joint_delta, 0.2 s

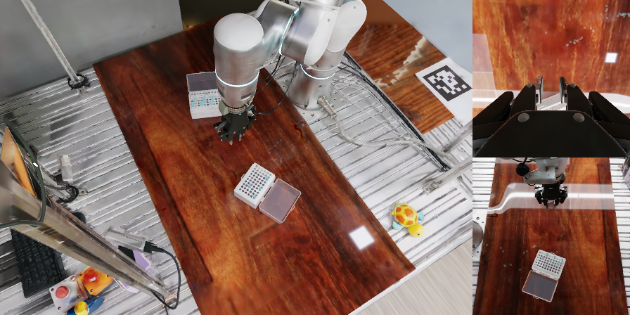R joints -9 -4 37 137 -4 51 120, 378 98 123, 0 -1 -100, -100 -3 0, 23. Camera 633 541 1001, -23 -39 -89, -88 48 2

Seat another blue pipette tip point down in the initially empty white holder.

R550448522455458494528499
